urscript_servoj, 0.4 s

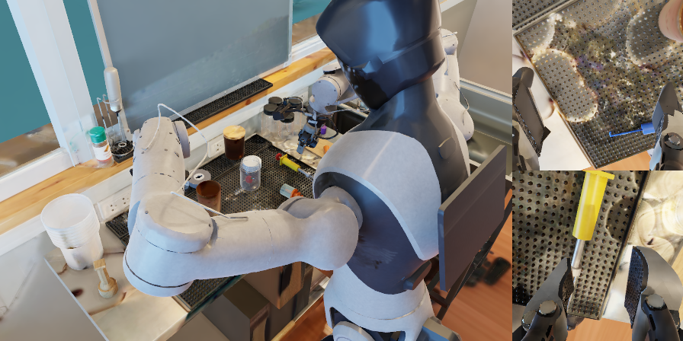R joints 40 -33 -29 -127 24 50 58, 361 -186 100, 27 8 -96, 25 -97 -1, 41. L joints 105 25 -117 -117 -24 10 -54, 421 280 179, 39 -18 -90, -42 -91 0, 84. Camera -282 681 903, 54 -55 -64, -71 -70 0
servoj([0.7017, -0.5791, -0.5033, -2.2209, 0.4257, 0.8808, 1.0058]) # right
rq_move(169) # right
servoj([1.8284, 0.4389, -2.0417, -2.0441, -0.4241, 0.1751, -0.9357]) # left
rq_move(77) # left

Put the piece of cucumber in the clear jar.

servoj([0.8828, -0.1369, -0.7444, -2.3359, 0.0998, 0.8163, 1.2459]) # right
rq_move(167) # right
rq_move(76) # left
